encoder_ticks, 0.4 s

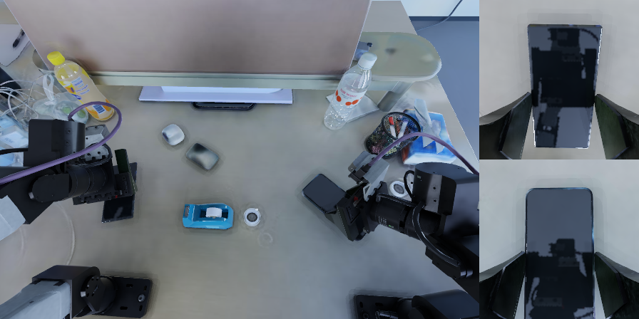R joints 12 54 16 -7 -27 -22, 214 -199 45, 52 58 -63, 72 -69 -4, 77. L joints 1 62 32 -32 -6 -11, 220 327 54, 46 12 -88, 23 -97 -1, 72. Camera 55 5 554, 46 6 -89, 6 -100 -3
2180,2663,2227,1967,1739,1801,77,2061,2751,2412,1681,1977,1928,72

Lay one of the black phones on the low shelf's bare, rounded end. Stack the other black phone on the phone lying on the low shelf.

2179,2655,2244,1986,1733,1798,65,2061,2742,2421,1686,1977,1929,60
